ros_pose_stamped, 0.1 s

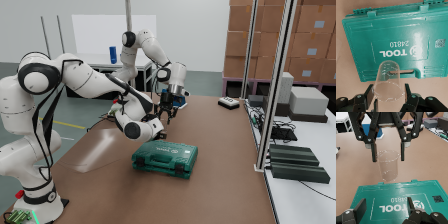R 409 -76 223, 12 86 -50, 99 -14 -1, 72. L 424 10 260, -7 -41 -91, 99 -15 0, 56. Camera 707 -1173 861, -19 89 -40, 98 21 0
right_pose: {position: {x: 0.4086, y: -0.0765, z: 0.2234}, orientation: {x: -0.656, y: -0.566, z: -0.376, w: 0.328}}
right_gripper: {position: 0.0722}
left_pose: {position: {x: 0.4238, y: 0.0096, z: 0.2602}, orientation: {x: 0.740, y: 0.638, z: -0.163, w: 0.138}}
left_gripper: {position: 0.0556}

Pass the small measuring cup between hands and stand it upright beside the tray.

right_pose: {position: {x: 0.4079, y: -0.0820, z: 0.2243}, orientation: {x: -0.656, y: -0.565, z: -0.376, w: 0.329}}
right_gripper: {position: 0.0723}
left_pose: {position: {x: 0.4237, y: 0.0097, z: 0.2603}, orientation: {x: 0.740, y: 0.638, z: -0.163, w: 0.138}}
left_gripper: {position: 0.0159}
